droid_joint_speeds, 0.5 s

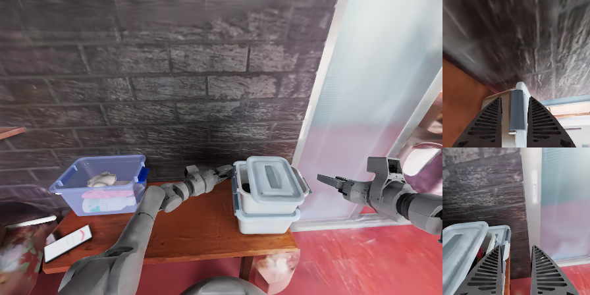R joints -104 -29 41 -146 69 -58 -15, 345 -358 285, 87 8 -49, 1 -99 -15, 59. L joints 50 -1 -5 -60 -55 45 -16, 563 -17 129, 70 -67 -25, 0 -35 94, 54. Base. Camera -114 24 703, 84 -1 -54, -1 -100 1

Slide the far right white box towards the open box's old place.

[0.00, 0.00, 0.00, 0.00, 0.00, 0.00, 0.00, 0.50, -0.02, -0.08, 0.06, 0.11, 0.06, -0.14, -0.05, 0.88, 0.000, 0.000, 0.000]
